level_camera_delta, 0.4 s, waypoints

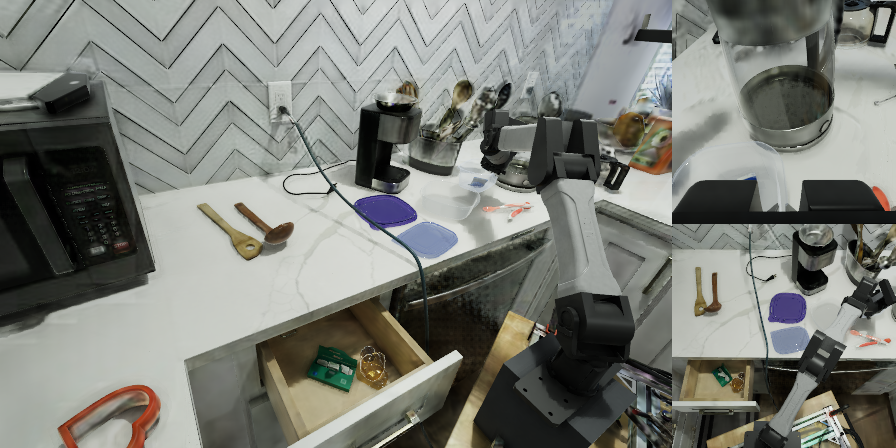R 530 392 957, 63 46 63, 66 12 -74, 4. Camera 474, 3 53 85, 100 -5 0

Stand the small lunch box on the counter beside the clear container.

R502517504499499499496
